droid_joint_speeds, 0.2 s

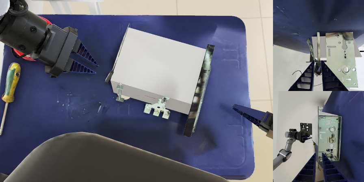R joints -31 -47 41 -40 -151 81 -133, 355 -197 114, 27 93 -25, 3 -26 -96, 17. L joints -28 53 -31 -74 111 69 5, 344 165 98, -1 -74 -67, 100 -1 -1, 18. Camera 137 -16 906, 22 7 -97, 31 -95 0

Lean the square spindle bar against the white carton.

done
